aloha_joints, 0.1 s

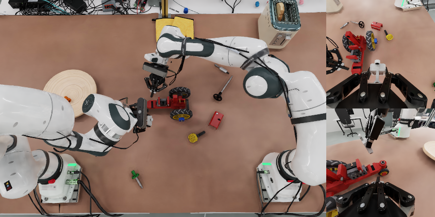R joints 26 66 31 -61 16 104 -118, 366 83 66, -68 31 -67, 40 92 2, 0. L joints -63 2 -9 -149 -108 176 127, 205 98 117, 8 -51 -86, -100 1 -10, 48. Camera -84 15 1045, 36 1 -93, -1 -100 -1
[-1.105, 0.037, -0.164, -2.598, -1.885, 3.076, 2.223, 0.54, 0.457, 1.155, 0.535, -1.067, 0.279, 1.817, -2.064, 0.00]

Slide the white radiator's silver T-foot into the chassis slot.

[-0.998, 0.081, -0.052, -2.563, -2.050, 2.834, 2.486, 0.09, 0.457, 1.155, 0.535, -1.067, 0.278, 1.817, -2.064, 0.00]
